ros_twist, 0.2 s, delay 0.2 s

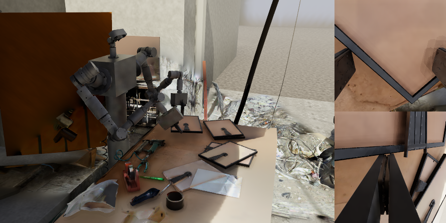R 407 31 88, 52 32 -79, 76 25 60, 0. L 304 299 93, 4 -22 -97, -35 -92 20, 78. Camera 939 -1676 875, -32 88 -34, 94 34 0

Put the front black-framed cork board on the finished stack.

right_twist: {linear: {x: 0.225, y: -0.153, z: -0.003}, angular: {x: -0.01, y: 0.03, z: 0.12}}
right_gripper: {position: 0.000}
left_twist: {linear: {x: 0.196, y: -0.167, z: 0.000}, angular: {x: 0.00, y: 0.02, z: 0.11}}
left_gripper: {position: 0.077}
